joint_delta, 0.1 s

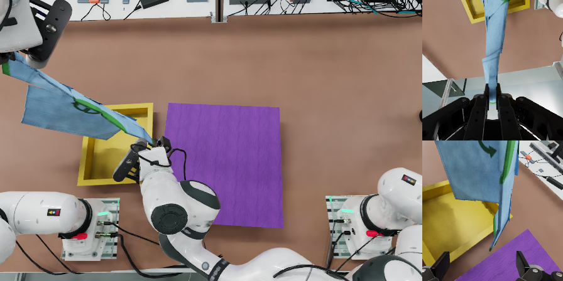R joints 141 66 -79 -93 41 141 9, 187 239 274, 61 36 -70, 73 -61 32, 89. L joints -1 -32 -26 -99 22 65 88, 296 436 631, 12 53 -84, -97 23 0, 12. Camera -42 23 1043, 32 2 -95, -1 -100 -3

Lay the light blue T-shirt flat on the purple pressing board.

R448524502551505474529491 L500500500500500500500488
